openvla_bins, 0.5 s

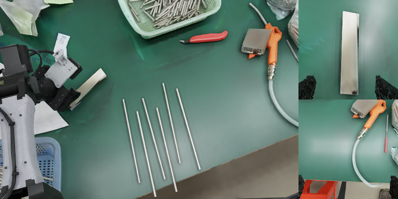R 369 -57 667, -18 -12 98, 93 -35 13, 94. L -225 -33 873, 34 -8 94, 73 65 -21, 68. Camera 912, 0 -31 -95

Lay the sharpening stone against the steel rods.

128 128 128 128 128 128 255 143 122 152 128 128 128 183
